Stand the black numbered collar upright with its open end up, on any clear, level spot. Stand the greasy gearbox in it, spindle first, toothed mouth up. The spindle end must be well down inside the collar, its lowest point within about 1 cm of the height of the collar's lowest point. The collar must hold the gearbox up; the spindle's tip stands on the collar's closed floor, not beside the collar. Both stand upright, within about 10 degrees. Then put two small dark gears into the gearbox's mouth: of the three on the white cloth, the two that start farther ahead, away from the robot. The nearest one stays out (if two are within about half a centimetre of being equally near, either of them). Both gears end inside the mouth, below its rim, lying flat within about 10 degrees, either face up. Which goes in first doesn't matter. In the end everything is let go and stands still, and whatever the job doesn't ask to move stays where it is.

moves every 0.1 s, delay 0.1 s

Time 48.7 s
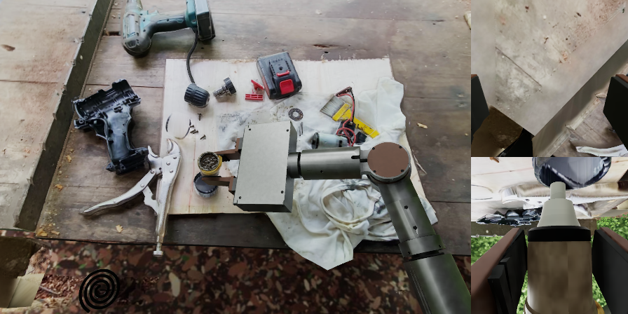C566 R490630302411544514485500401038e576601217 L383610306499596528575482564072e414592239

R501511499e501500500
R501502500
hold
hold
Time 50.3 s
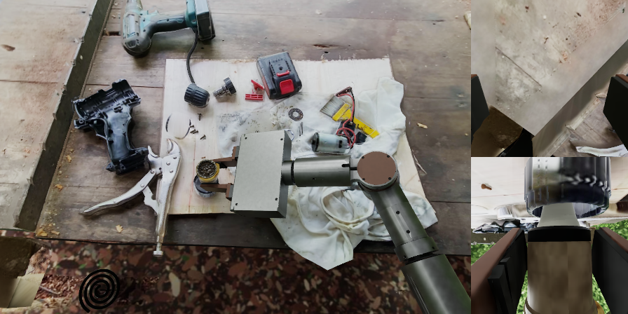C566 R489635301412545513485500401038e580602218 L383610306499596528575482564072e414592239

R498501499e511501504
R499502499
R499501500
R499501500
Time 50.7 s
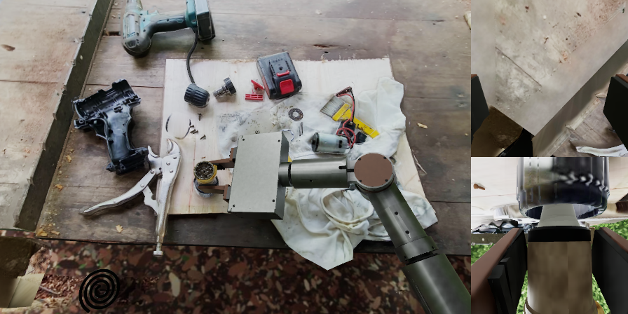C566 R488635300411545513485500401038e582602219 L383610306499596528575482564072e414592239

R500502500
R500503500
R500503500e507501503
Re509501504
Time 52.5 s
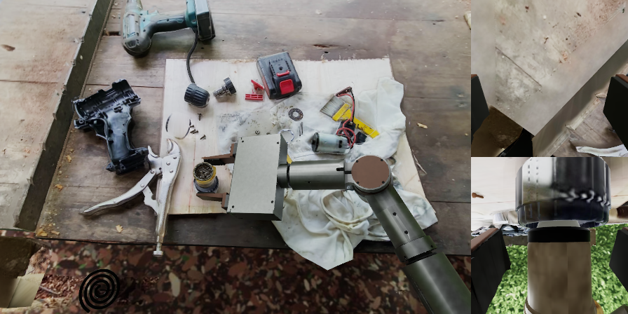C566 R487637300411544513485499401064e584603220 L383610306499596528575482564072e414592239

hold
R500484500
R500468500
R500463501
R500464501
R511470513497503493493
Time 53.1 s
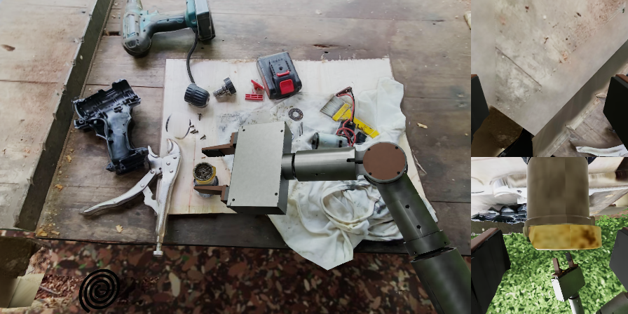C566 R487622300411544513485499401064e584602223 L383610306499596528575482564072e414592239

R522476526494506486493
R525475532495507485485
R524475532495507485485
R513485519498504492485
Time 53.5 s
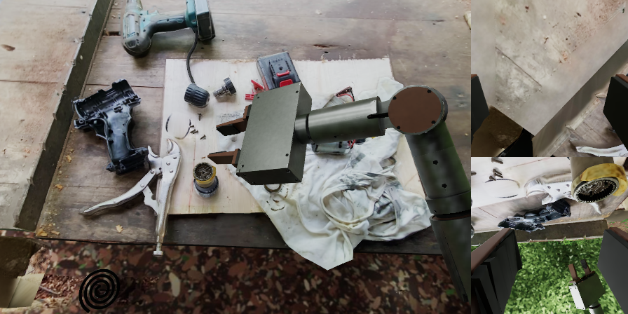C566 R497613311425565515475494403045e584598234 L383610306499596528575482564072e414592239

R502494506501501499485
R500500500500500500485
R500500500500500500490
hold
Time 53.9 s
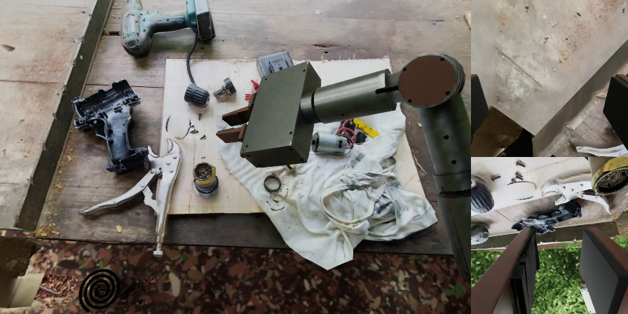C566 R498611313426565517473494404024e583596239 L383610306499596528575482564072e414592239

hold
hold
R500503502499501499500e499499503
R501509509497502497500e496495508
R501517517494504494500e491490515
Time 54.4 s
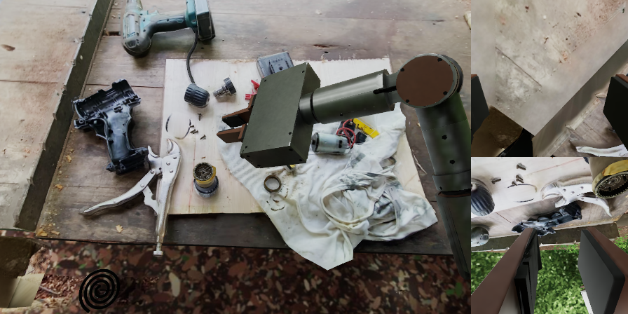C566 R498614315428568516472494404024e582595241 L383610306499596528575482564072e414592239

R501524523492507491500e487486521
R502527526491508489500e484481525
R504530525490508487500e482477528
R506530523489508485500e481473530
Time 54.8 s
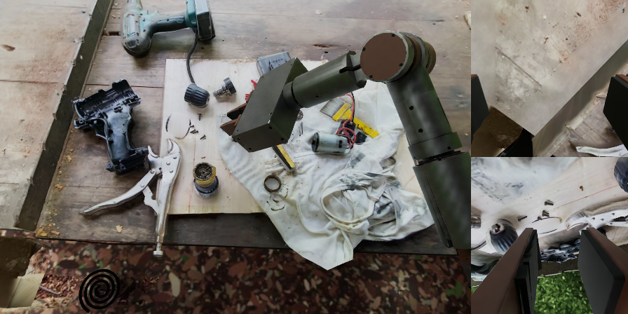C566 R500627325443581513459486410024e577587250 L383610306499596528575482564072e414592239

R508528519489508483500e480469531
R511523516491507482500e480466529
R514519511493506481500e481466526
R516514507494505482500e482466523
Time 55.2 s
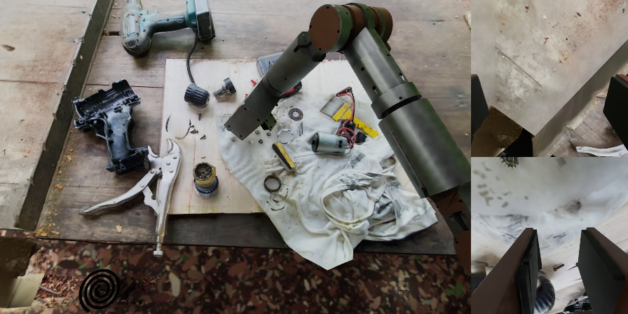C566 R506639332470595506445488418024e568574261 L383610306499596528575482564072e414592239

R517508504495504483500e483467520
R517504501496504484500e485469516
R516501500497503487500e488475512
R512498500498501491500e492481508
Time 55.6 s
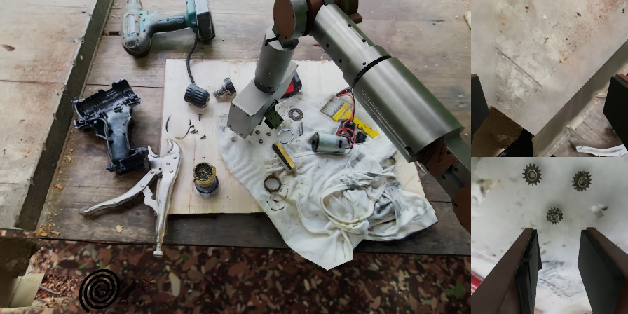C566 R514643332495600501438497422024e562563268 L383610306499596528575482564072e414592239

R506498500499500495500e496489505
R502499501e499496501
hold
hold
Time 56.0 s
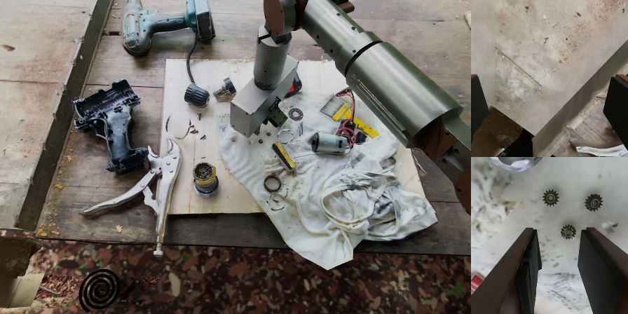C566 R515642333499600500438499422024e560558270 L383610306499596528575482564072e414592239

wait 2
R500501499
R499501499
R499502499
R499502498
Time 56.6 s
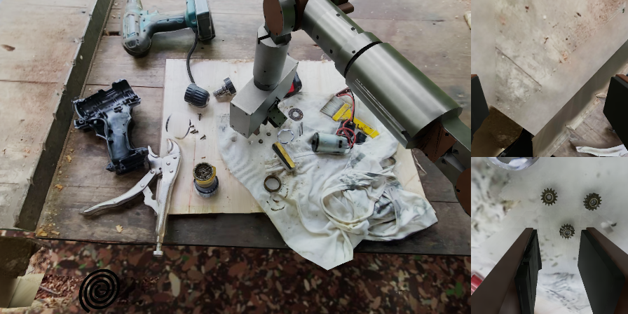C566 R515643332499600500438499422024e560558270 L383610306499596528575482564072e414592239

R498502498
R498502499
R499501499
R499501499
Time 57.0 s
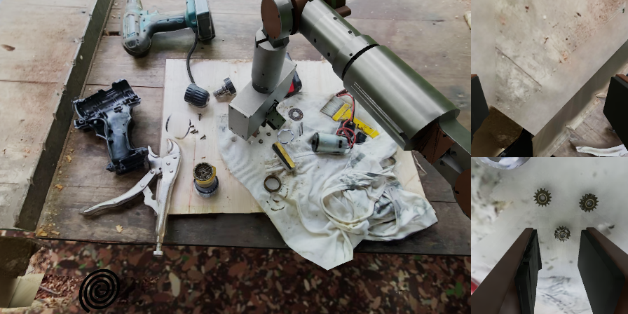C566 R514643332499600500438499422024e560558269 L383610306499596528575482564072e414592239

R499502499
R499502499
R500502499
R500502499e497503497
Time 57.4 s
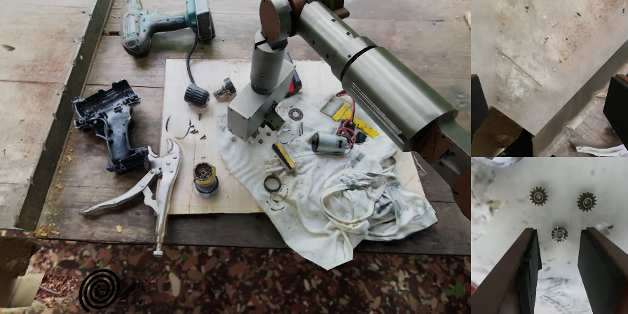C566 R514644331499600500438499422024e559558269 L383610306499596528575482564072e414592239

R500502500
R499503499
hold
hold
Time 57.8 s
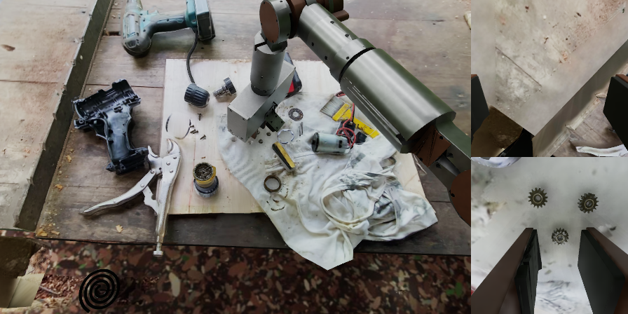C566 R514645331499600500437499422024e559558269 L383610306499596528575482564072e414592239

hold
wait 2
R500500500500500500484
R500500500500500500484
hold
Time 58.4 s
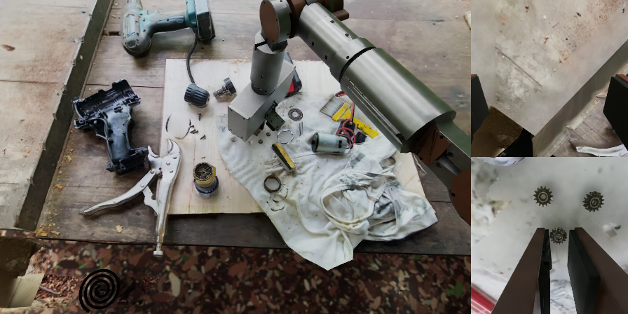C566 R514645332499600500437500422010e559558269 L383610306499596528575482564072e414592239

hold
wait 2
R500478500
R500455500
R499449502
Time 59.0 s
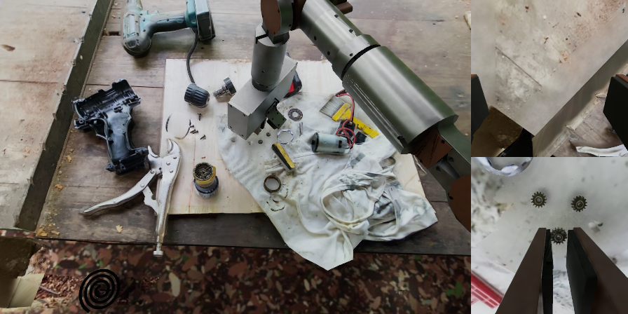C566 R514635331499600499438499422009e559560268 L383610306499596528575482564072e414592239

R499449501
R500472501
R500494502
hold
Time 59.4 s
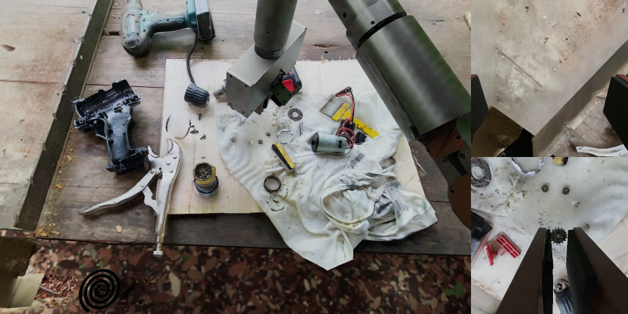C566 R514622331499600500438499422009e559559268 L383610306499596528575482564072e414592239

hold
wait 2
R491499495500496500500e497500498
R470497480500484500500e491499494
R448495461501471501500e485500489
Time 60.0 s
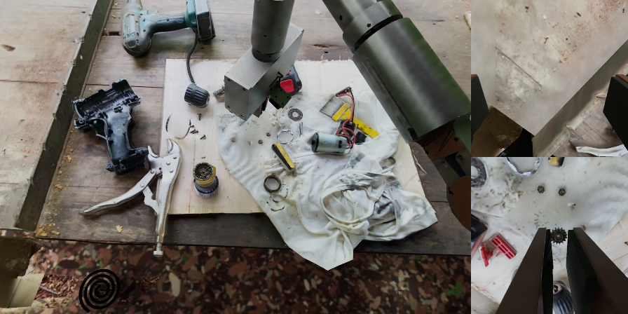C566 R511622329499600500443499418009e558559267 L383610306499596528575482564072e414592239

R438495447501465501500e482500486
R442497442501464499500e481498486
R455498448500469499500e484497488
R474498467500481499500e490498492
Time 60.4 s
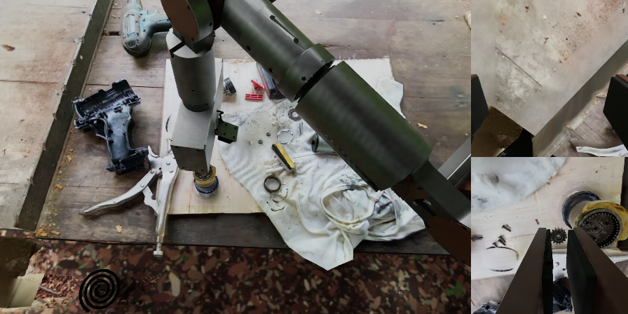C566 R484620302498600500496500400009e551559262 L383610306499596528575482564072e414592239

R491499488501493500500e496499497
R498500498
hold
hold
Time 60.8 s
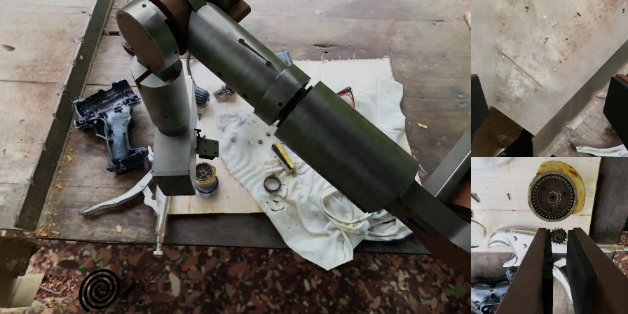C566 R482620299498600501503501400009e550559260 L383610306499596528575482564072e414592239

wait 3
R505505503e503501501
R513513508e510507503
R515515509e511509502
R508508504e505505501
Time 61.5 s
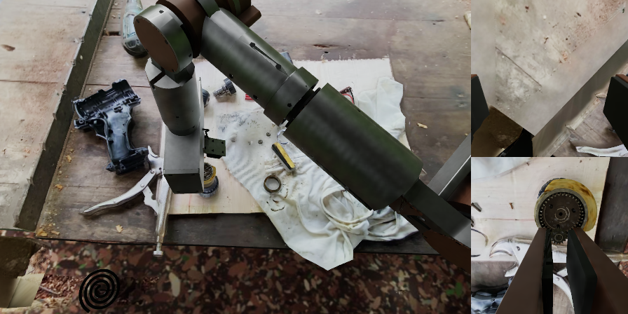C566 R486624302499600500503500400009e551561261 L383610306499596528575482564072e414592239

R502502500
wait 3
R499500500
R498500501
hold
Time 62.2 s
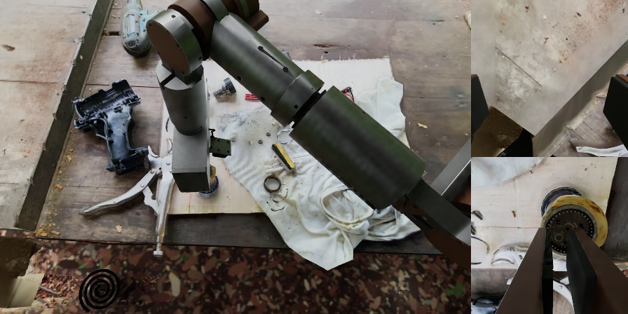C566 R487625302499600500502500400009e553562261 L383610306499596528575482564072e414592239

hold
R500500500500500500508
R500500500500500500508
hold
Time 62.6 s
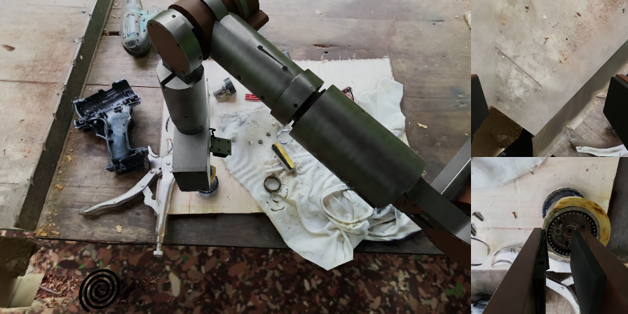C566 R487625302499600500502500400017e553561261 L383610306499596528575482564072e414592239

hold
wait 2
R500492500500500500506
R500484500500500500506
R516477513500492500500e516491518
